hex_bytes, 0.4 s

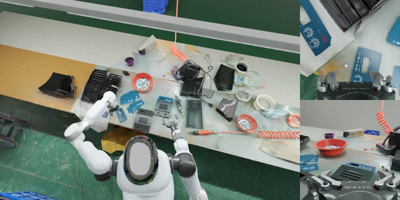R 155 1253 513, -21 27 94, 97 -2 23, 102. L -325 1361 577, -2 100 0, 80 2 60, 75. Camera 1408, 0 88 47, 100 1 0

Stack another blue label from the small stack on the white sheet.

8008008008008008000007328CF89F8187EF937436
